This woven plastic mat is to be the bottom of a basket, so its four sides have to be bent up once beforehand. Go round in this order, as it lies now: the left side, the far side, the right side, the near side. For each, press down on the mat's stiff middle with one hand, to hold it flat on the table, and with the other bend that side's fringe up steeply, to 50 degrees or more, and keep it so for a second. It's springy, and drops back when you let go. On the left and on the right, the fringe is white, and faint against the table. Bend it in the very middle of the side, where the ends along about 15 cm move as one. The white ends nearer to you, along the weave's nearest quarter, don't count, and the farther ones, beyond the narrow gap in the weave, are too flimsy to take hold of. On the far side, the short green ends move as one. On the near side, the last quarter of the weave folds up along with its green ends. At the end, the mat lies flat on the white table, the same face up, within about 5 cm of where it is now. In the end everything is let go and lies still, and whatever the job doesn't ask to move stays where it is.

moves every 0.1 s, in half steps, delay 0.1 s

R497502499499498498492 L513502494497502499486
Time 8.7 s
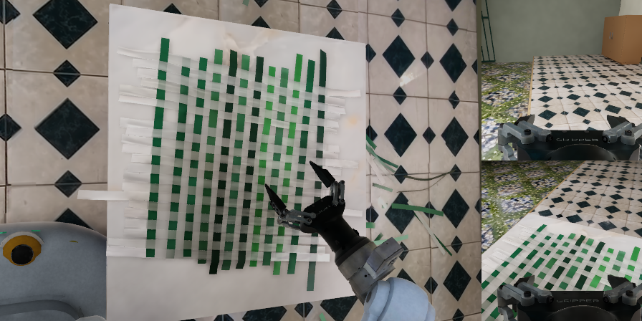C565 R607681251467560573592502540103e593637115 L444679341514527595599500485103e429677180

R494502496498496496492 L525502487494506496486
R483506492495490489485 L557502470489512490477e469494494
R475508489492484486489 L580504457483518486484e462492493
R466510487490478483485e539454500 L613508440474526486477
R461514482488474479490e545448502 L636506427469528481484
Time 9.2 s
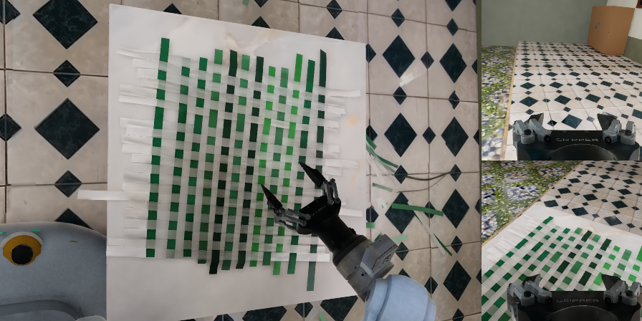C565 R604682249466565568588497547087e597633115 L456682334526537589596490476076e422675181

R457518478485470476486 L653502422468530477477e355442553
R455518479485466476490 L656516412461534482484e349422584
R453520479486466478485 L672522405455536483477e396424604
R453522478485466481490 L675524401453536484484e445434611
R453522478485464482486 L666522410456534485477
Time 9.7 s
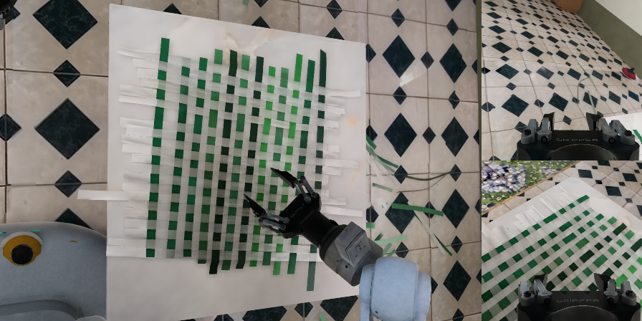C565 R594687244465580549570487571066e609621119 L496685313557554562582458462043e402663195

R455522479485464482490 L654526419457532487484
R457524478484462485485 L653528422457530489477e532456610
R457524478484462485490 L650532423456528491484e548454612
R461526478485462487487 L649542426455528494479
R459528477484462490491 L646548430455528494486
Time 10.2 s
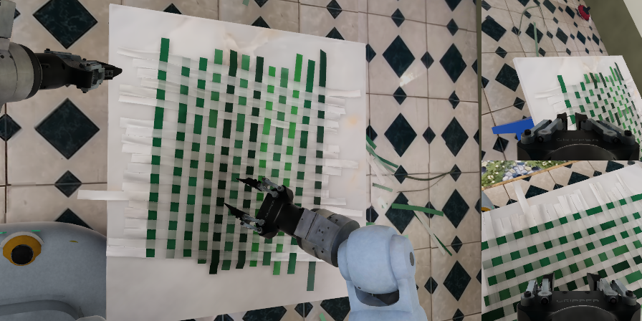C565 R583694239466591523537490592044e623610134 L542692287578562513562429466005e411650225

R467528480485466491494 L629552440459526497495e590426611
R473526484488470492500 L608558453463522501500e596404610
R482520489490476493500 L578560473474516505500
R485516491491480495500 L557560485481514506500
R490512493495488498500 L532548494486508504500e579418552
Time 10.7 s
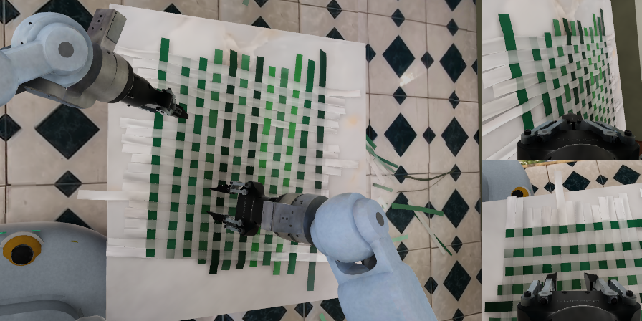C565 R576699235469595505512499599039e632602150 L571702272580555477552416482000e433634247

R494508496497492499500 L510540507497506508500
R497504499e505488515 L497524508498502505500
L499508503
L498504501
hold
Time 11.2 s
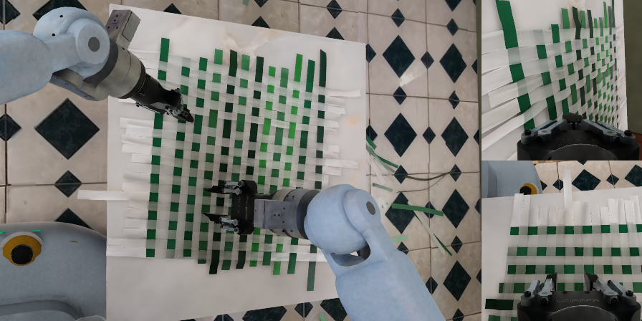C565 R575700234469595503508500600039e633599155 L573707273578557474554418482000e442624253

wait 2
R478502501 L499508498
R458504504 L497516499
R418506502 L495524498
R388510505 L495524498
R375514500 L497518497
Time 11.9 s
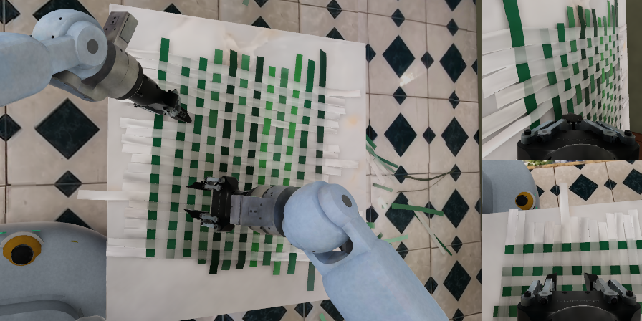C565 R560702237468595504510499599039e634594172 L572710273578557474554418482000e443625252

R378518498 L499514498e511492504
R387528494 L499512498e511492504
R390532495 L496512502
R425532494 L495512504
R460532494e457496581 L493514503
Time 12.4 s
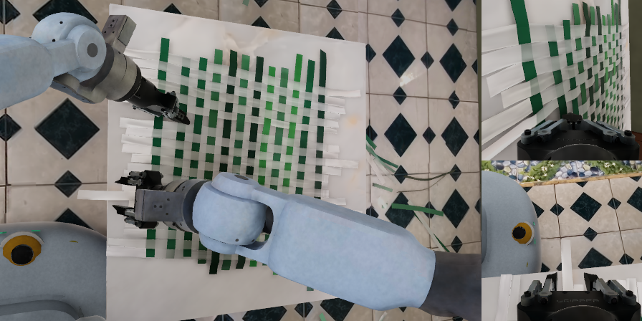C565 R532708238469595503508499600039e627582212 L572712273578556473553417482000e445625253

R488528497e467486554 L493512503
R502520499 L493512503
R504514500 L492512501
R502510499 L492512501
R501508497498502501470e480478524 L493512503
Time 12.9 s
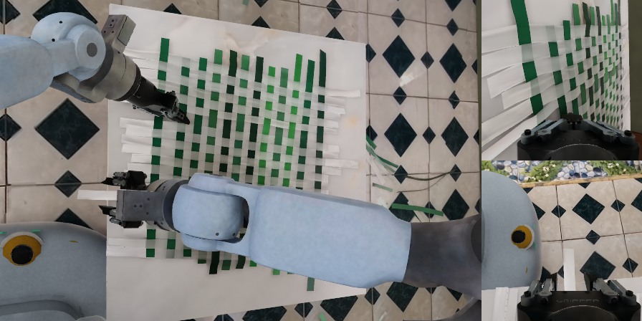C565 R530712238469595503508500600039e621581222 L572712273579556473553417482000e445625252

R502506499500502500470e476472529 L493512503
R507502501501500497480 L492512501
R503500501499500498495 L492512501
R503490501500500504495 L492512501
R503480501500500511495e512474477 L492512501
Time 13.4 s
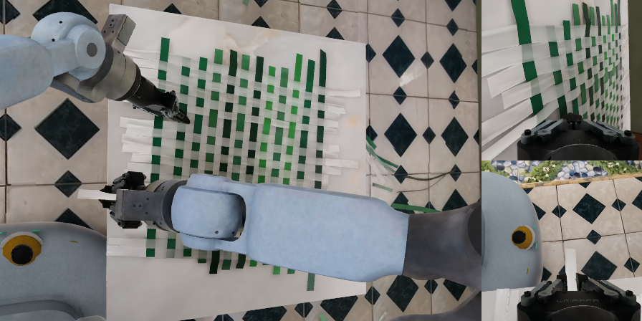C565 R530713238468595502509500600014e619578223 L572712273579556474553417482000e445625252

R510460502502500523504e540474427 L492512501
R516444502504500533500 L492512501
R529442500504502538490 L492512501
R537444499503502540490 L492512501
R542454501503504536504 L492512501
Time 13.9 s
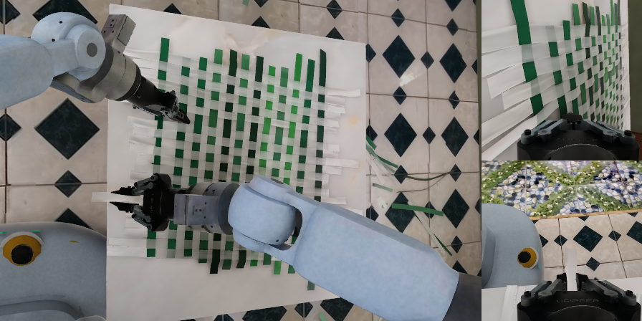C565 R534699237440580504507501600014e631582193 L572712273579556474553417482000e445625252

R528474505504504523500 L492512501
R526470510504506529490 L492512501
R533470509503502527490e481570410 L492512501
R532482507503504521504 L492512501
R519492507501502508500 L492512501
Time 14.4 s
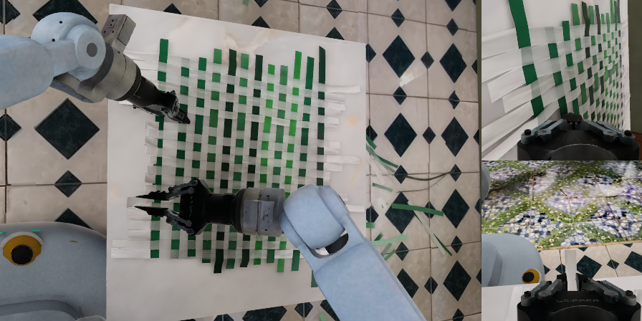C565 R541693236425566505508501600014e633605159 L572712273579556474553417482000e445625252

R507498506 L491512500
R504500505 L491512500
R502500505 L491512500
R502500505 L491512500
R502500505 L491512500
R502500505 L491512500
R502500505 L491512500
R502500504 L491512500
L491512500
L492512497
L492512497
L492512497
R503500501501500502514 L495506498
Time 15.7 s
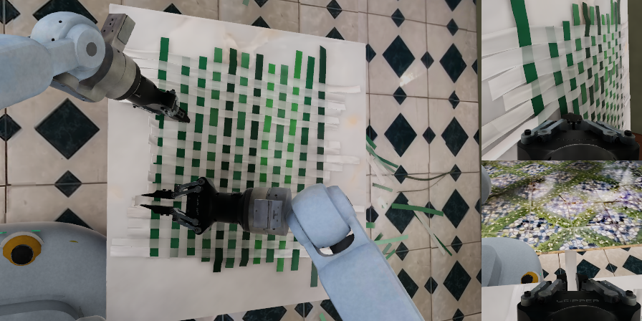C565 R542692237424564506509501600014e633606156 L572712273579556474553417482000e445626252

R504498500501500502514 L500500500
R515500495503500497511
R519502485504498489500
R545504482512492477500
R568504480517488466500
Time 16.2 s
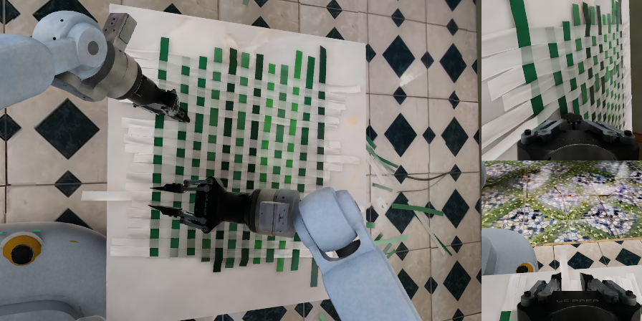C565 R549693238429570510509495600027e631608151 L572712273578557474554418482000e445626252

R600506488525482454500
R622508493530474445500
R635510511531466442500
R637512526529462443500
R633514547522458446500
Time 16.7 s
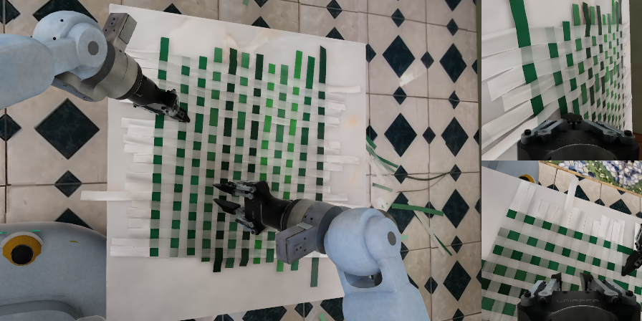C565 R582696241467592521478471593027e627607140 L572712273578557474554418482000e445626252

R630518560517456451500
R623520583514452454500
R615522593509452456500
R603524607504452461500
R594526611501452464500
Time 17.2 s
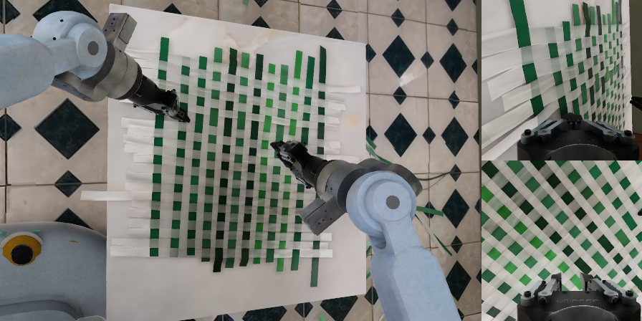C565 R617700267500595531426479563027e633597161 L572712273578557474554418482000e445626252

R585526620499450470500
R576530624497450473500
R565530613495456478500
R553528599493460484500
R544524579494468487500
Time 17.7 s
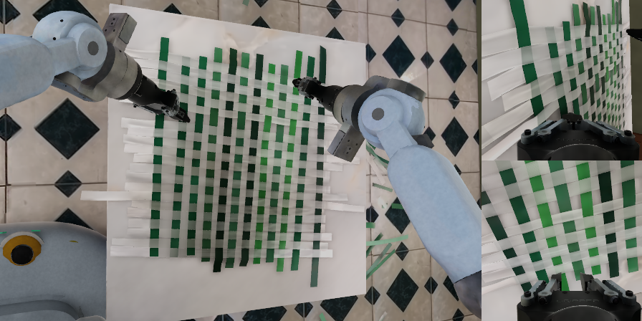C565 R630704299504594535404494526027e633583196 L572712273578557474554418482000e445626252

R537522562496476491500
R526520534496486495500
R521514517496492495500
R513512501
R506510493e492492512
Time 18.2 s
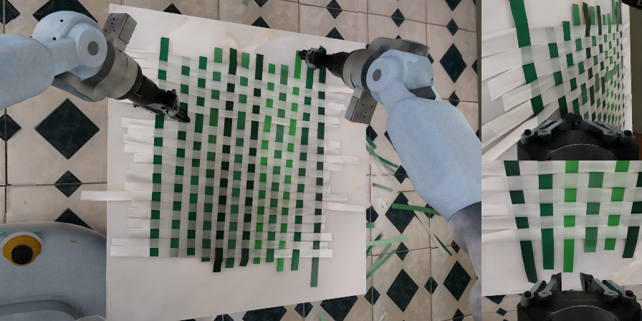C565 R635706314502594535400499509027e626581214 L572712273578557474554418482000e445626252

R503510488e496492506
R502504490
R502506490
R502508490
R502506490
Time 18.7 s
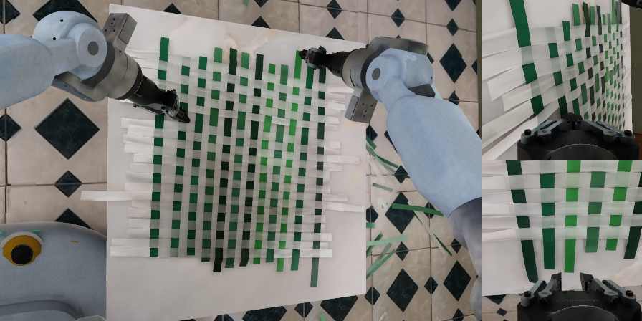C565 R636706313503594534400500509027e625580215 L572712273578557474554418482000e445626252

R501504493
hold
hold
hold
R501512508500498500500 L498504501
R503524516 L495506502
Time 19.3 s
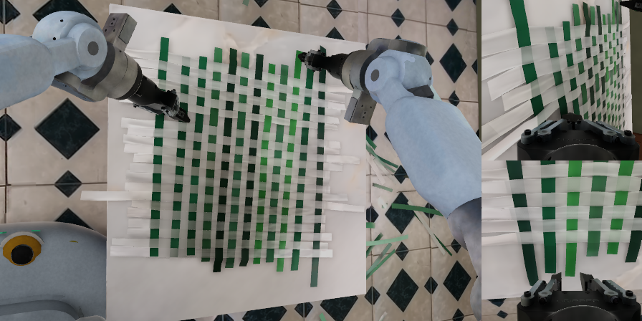C565 R636707313503594533400500509027e625580216 L572712273578557474554418482000e445626252

R503524512 L496506502
R502518505 L496506502
R501512502 L496506502
R497508503 L496506502
R497504503503498501483e491492513 L496506502
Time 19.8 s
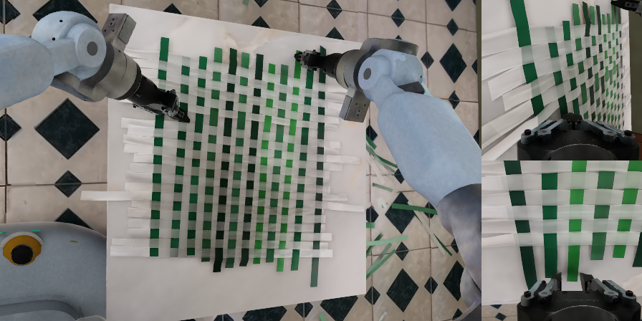C565 R637712314503594533400500508027e623582220 L572712273579556474553417482000e445626252

R497504503501498502483e490490516 L496506502
R501504497499498498488 L496506502
R504502498 L496506502
R504494498513500499500 L496506502
R503486497525500497500 L496506502
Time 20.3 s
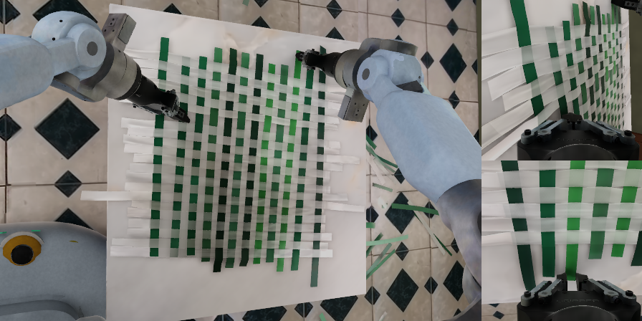C565 R636712315502593536400499507014e623582219 L572712273579556474553417482000e445626252

R501470488547500496506 L496506502
R498460486566500494500 L495506502
R491464471572502498500 L495506502
R483466468570500499500 L495506504
R485482467553498500500 L495508504
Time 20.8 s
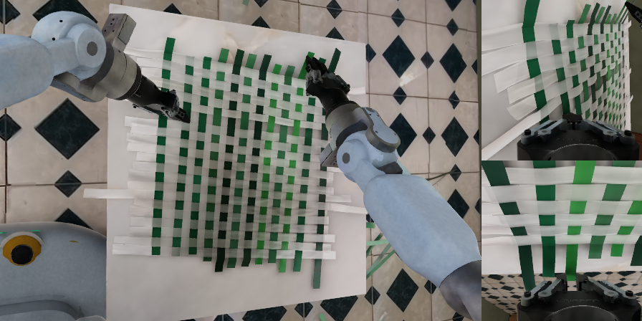C565 R637702311506556582400500508014e633586195 L572712273579556474553417482000e445626252

R487496471537498499500 L495508504
R487500486517498499500 L495506504
R489506494 L495506504
R487500501 L496506506
R487500501 L496506506
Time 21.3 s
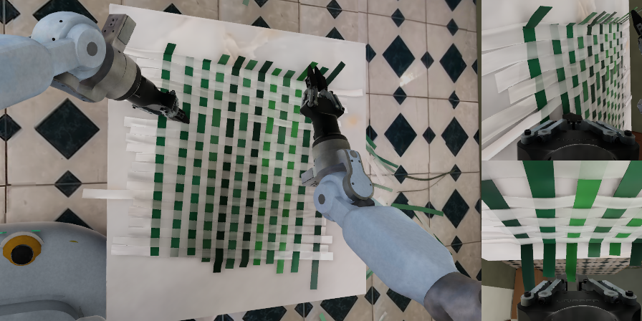C565 R637701307507543590400500508014e634589194 L572712273578556473553417482000e445626252

R487500501 L498504505
R487500501 L498504505
R488500503 L496506506
R488500503 L496506506
R490500502 L498504505
R490500502 L498504505
R492500501 L496506506
R492500501 L496506506
R492500501 L498506505
R496500500 L498506505
R496500500 L496506506
L496506506
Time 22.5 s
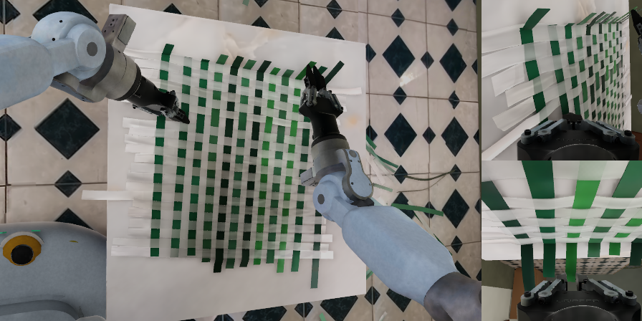C565 R636701307506543590400499507014e634589194 L572712273578556473553417482000e445626252

L496504506
L496506506
L496506506
L496506506
R500502500502500499522 L497504503
R499500498504500500522 L500500500
R507496492490496493516
R523492487478496486500
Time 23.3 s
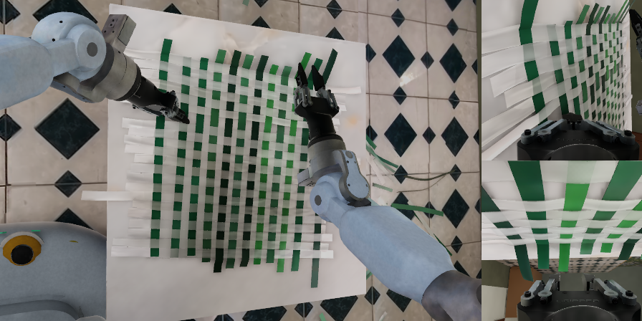C565 R633702305503547588400501503035e634590191 L572712273578556474554417482000e445626252

R524474489469488479500e514504399
R518478487471488480500e509512413
R527466488468484477500
R519482485472486482500
R533470476459470477500
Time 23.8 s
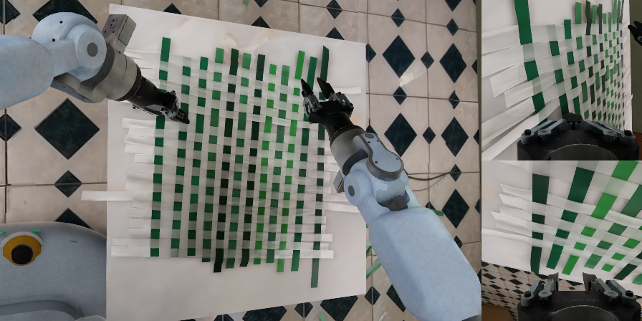C565 R637699300503571571403519486035e636590177 L572712273578556474554417482000e445626252

R534486439427444465500
R556468448434440466500
R548476450441436476500
R551494438449436484500
R549496438457436489500
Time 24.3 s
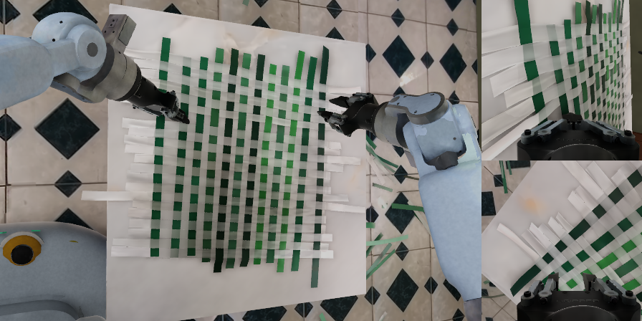C565 R643698283499598521433514427035e635587184 L572712273578556474554417482000e445626252

R549504429467442491500
R545506434475446494500e493470523
R538512434485452496500e499478494
R540510438494458492500
R524516447500472496500
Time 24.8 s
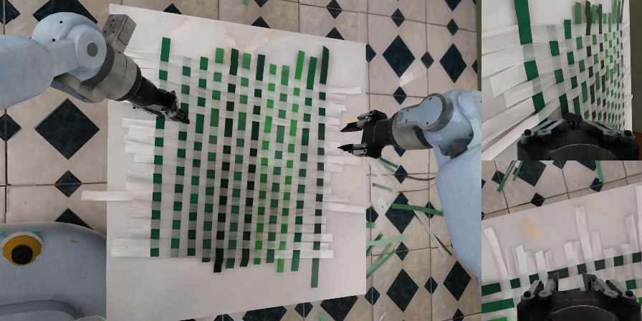C565 R653699265504600496479497402035e634580190 L572712273578556474554417482000e445626252

R519516459505478496500
R512510479505488498500e492458501
R504510485504494498500e492466510
R503504497
R498502496
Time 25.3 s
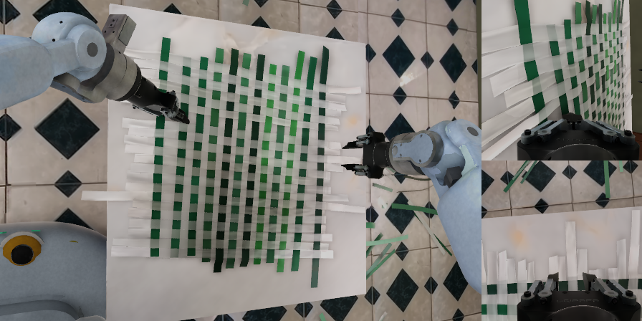C565 R657703257508600499493500400035e633571188 L572712273578556474554417482000e445626252

R500500504
R500500504
R500500504
hold
hold
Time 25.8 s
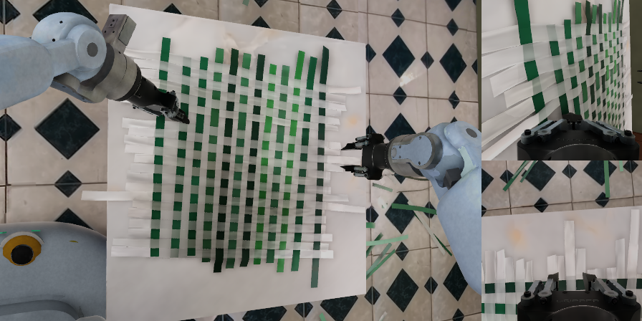C565 R657703257508600499493500400035e633571188 L572712273578556474554417482000e445626252

hold
hold
hold
R534510498500500489500 L496504502
R569520493498502477500 L495506502
R571536488497502473500e481484566 L495506502
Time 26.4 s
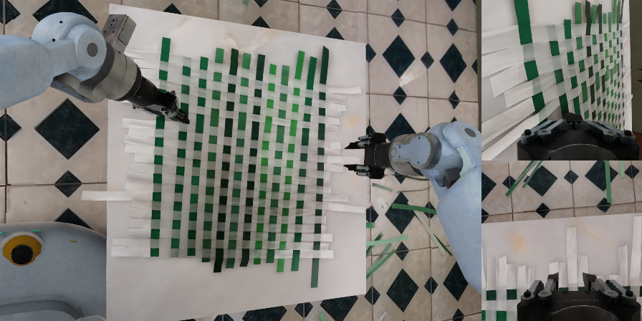C565 R662704258513599500493501400035e632571190 L572712273578556474553417482000e445626252

R561546490496500476500e476490579 L495506502
R534538487496500486500 L495506502
R510526489 L495506502e502490505
R501514497e482488539 L495506502e502490505
R501510497e476482548 L496508502
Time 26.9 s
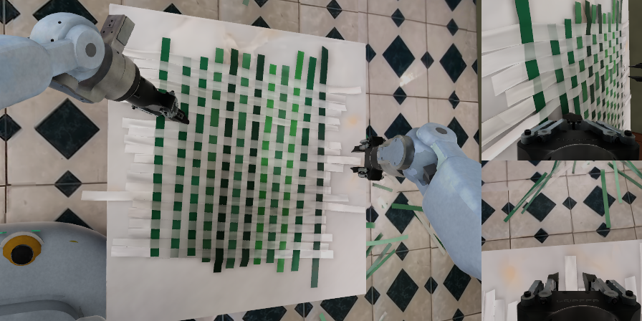C565 R671712257525597499492501400035e629570202 L572712273579556474553417483000e445625252

R506504495497498497474 L497506503
R504506489497500499474 L497506503
R501506493498500501482 L497506503
R501504497500500500495e476484539 L496506502
R498494496499500494495e466470551 L496506502
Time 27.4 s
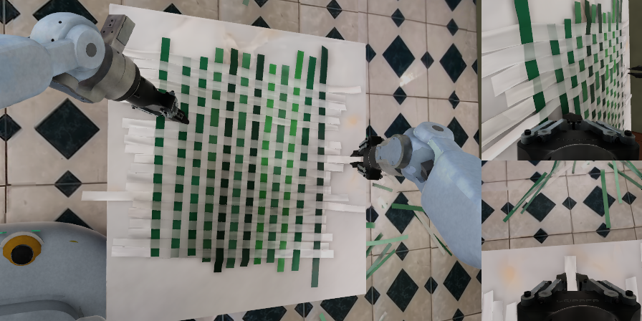C565 R671713257526597498492500400014e625567209 L572712273579556474553417482000e445625253

R499486494499498487495 L497506503
R492466493496500477504 L497506503
R487452495496500467500e447448548 L497506503
R474446501496500462500e432448564 L495506504
R465448496496498462500 L495508504
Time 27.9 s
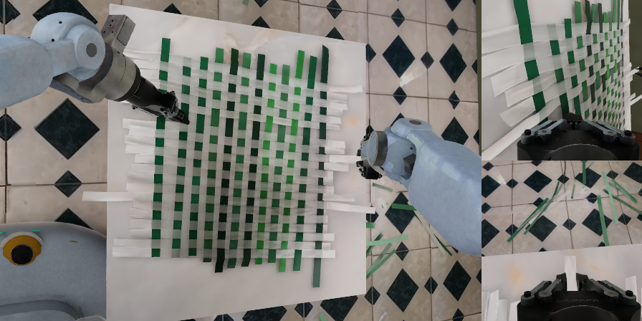C565 R670703257549587497491501400015e614558222 L572712273579556474553417482000e445625253

R454458495495498465500 L495508502
R446464496494500463500 L495508502
R453480497497498473500e437502564 L495508504
R462494498497498484500e441504555 L495508504
R485494496496498491500 L497506503
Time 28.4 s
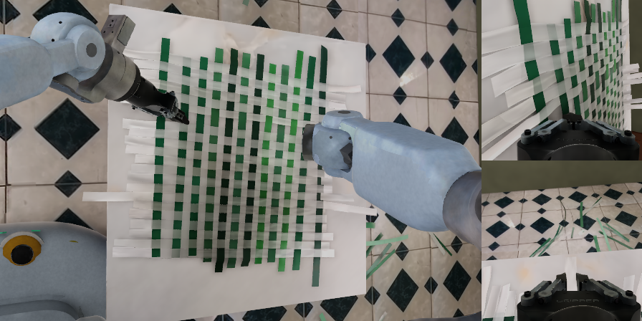C565 R661694257571571496492502400015e601554234 L572712272578556473553417482000e445625253

R494500496 L497506503
R498502496 L497506503
R498502496 L497506503
R498502496 L497506503
R498502496 L497506503
R498502496 L497506503
R498502496 L497506503
R498502496 L497506503
R498502496 L497506503
R498502496 L497506503
R498502496 L497506503
R498502496 L497506503
R498500496500500500522 L496504502
R497500497500500500522 L498500501
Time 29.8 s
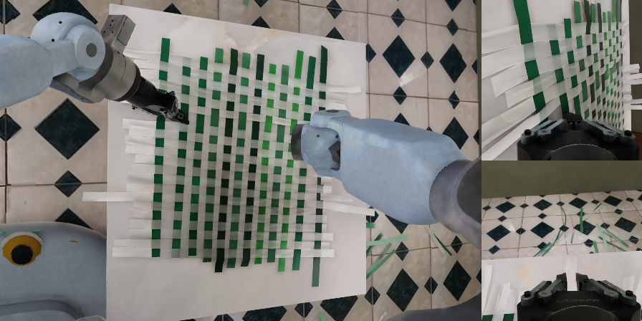C565 R660694257572569495493500400019e597553236 L572712272578556474553417482000e445625253

R499492492505506502516e479488507
R499486487509512505500e478476501
R497480464517522512500
R491484441524534520500
R485494414531550525500e547450415
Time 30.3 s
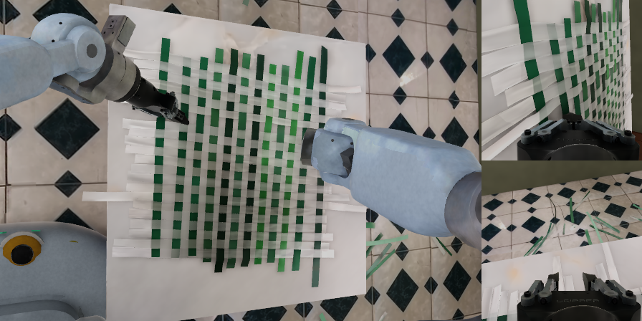C565 R658693247563577491475509404035e600548229 L572712272578556474553417482000e444625253

R480502408536558530500e542452409
R487504403535560528500
R486510401536564526500
R483516404534568526500e540480394 Le502490505
R483518404533570529500e525484410 Le502488505
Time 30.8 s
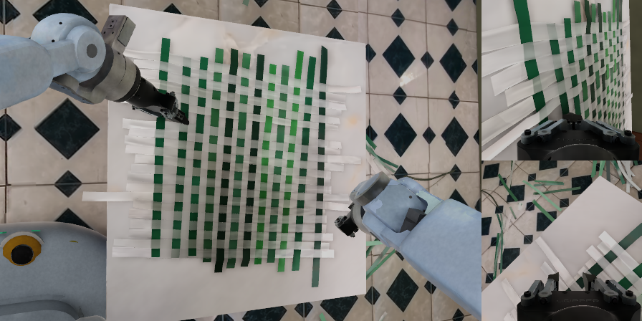C565 R651697222532594490422520441035e613540203 L572712272578556474553417483000e444625253

R490520406532570527500
R488526405531572530500
R492526420523562527500
R502524436518552520500
R504518461513534514500
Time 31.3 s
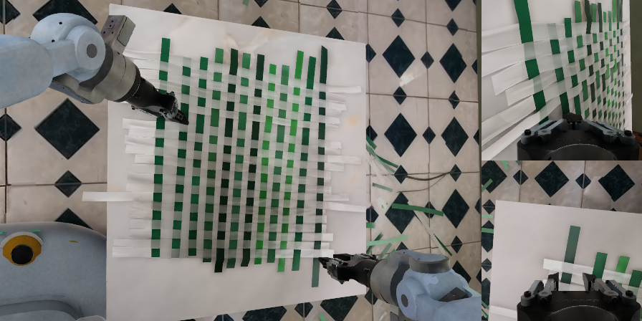C565 R646703201504600504400504499035e619540187 L572712272578557474554417482000e445624253

R507514473506520508500e511516495
R509506491503508503500e505508502
R508502494
R506500499
R504500500
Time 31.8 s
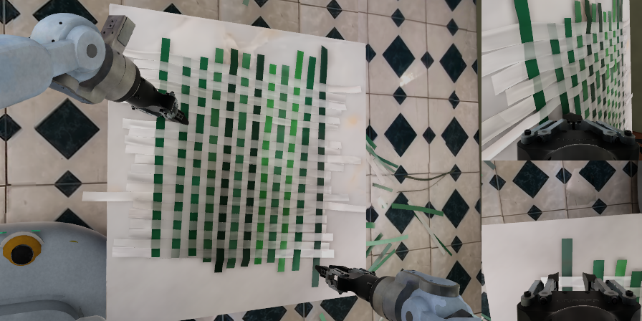C565 R647705198500600507400499507035e621542185 L572712272578557474554417482000e445624253

R504500500
R504500500
R504500500
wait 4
R502508486496500500500 L496504502
R502518471491500500500 L495508502
R502526471489500500500 L495508502
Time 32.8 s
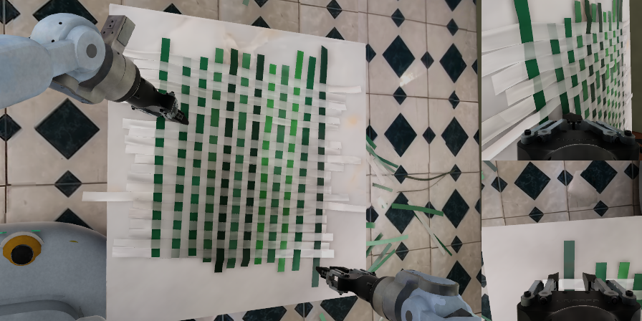C565 R647707195500600504400500507035e621544185 L572712272578556474553417482000e445624253

R501530478492498501500 L495506502
R502524490 L495506502
R502518495 L495506502
R502512499 L495506502
R501508497 L495506502
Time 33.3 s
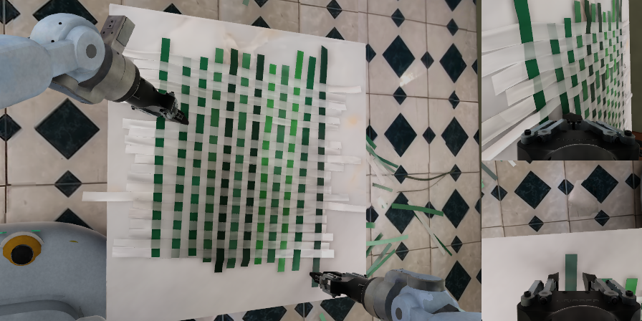C565 R647712193500600500400500507035e624548185 L572712272578556474553417482000e445624253

R501504497497500499474 L495506502
R501506497497500499474 L495506502
R501504497500500500481 L495506502
R502500495500502500494 L495506502
R503490497497502499494 L495506502
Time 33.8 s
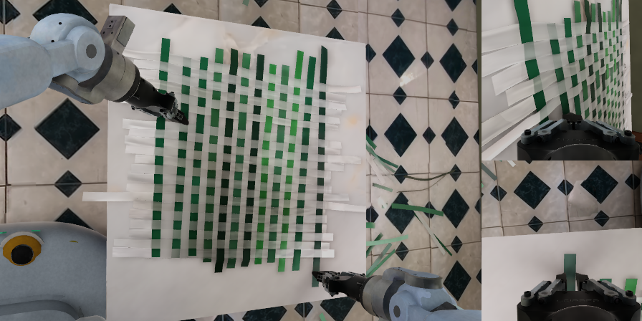C565 R647713193499600500400499506015e624548185 L572712272578556474553417482000e445624253

R503480497496500500494 L495506502
R503452503489500500490 L495506502
R503430507485500500490 L495506502
R506420524484500498490e453444537 L495506504
R506418532482500499490e452448544 L495506504
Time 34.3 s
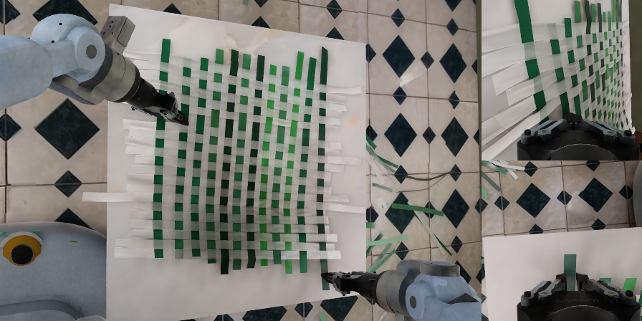C565 R647700195499599490400499507015e618541189 L572712272578556473553417482000e445624253

R507420545480498500490 L494508505
R507424554480500500490 L494508505
R509436564482500499490 L494508505
R510444570484498498490 L494508505
R510462557488498499490e456498588 L494508505
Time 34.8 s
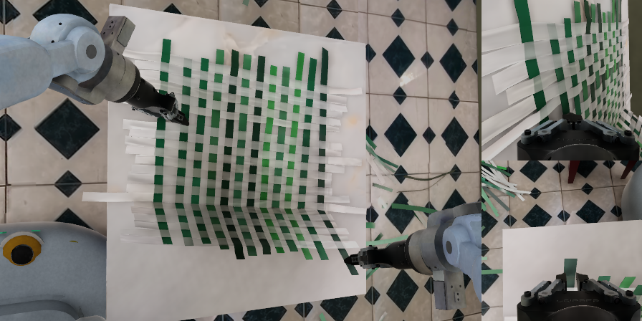C565 R647683206498596473400500507015e610533198 L572711272579556473553417482000e445624253

R508478542493500499490e454502591 L494508505
R506492513 L494508505
R504498505 L494510505
R503498503 L494510505
R503498503 L494508505
